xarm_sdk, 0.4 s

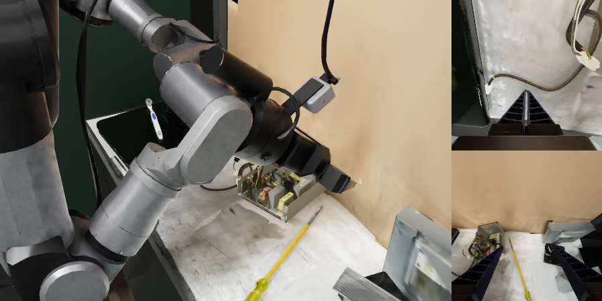R 440 -218 226, 81 12 -57, 14 -99 0, 103. L 323 104 12, 0 0 -100, 28 -96 0, 7. Camera 9 -743 716, 35 74 -57, 90 -43 0
right.set_servo_cartesian([439.9, -217.8, 225.8, 179.9, -55.2, 8.3])
right.set_gripper_position(850)
left.set_servo_cartesian([323.1, 104.4, 12.2, -179.8, 0.0, 16.0])
left.set_gripper_position(54)

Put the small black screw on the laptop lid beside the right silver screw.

left.set_servo_cartesian([321.3, 109.3, 40.4, -179.8, 0.0, 16.0])
left.set_gripper_position(24)
